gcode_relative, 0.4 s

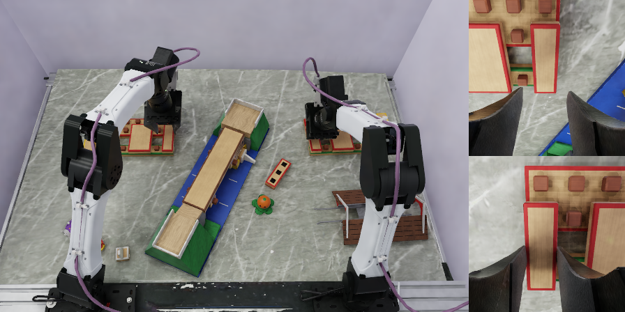R 459 -270 38, 51 2 -86, 4 -100 -1, 31. L 452 161 82, 26 -2 -97, -1 -100 2, 46. Camera -189 9 974, 52 -4 -85, -2 -100 3

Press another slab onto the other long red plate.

T1 G91 G1 X16.5 Y3.4 Z26.9 A0.4 B-5.1 C0.2 S46.4
T2 G91 G1 X-5.6 Y-7.9 Z10.7 A0.4 B-0.1 C-0.8 S57.4
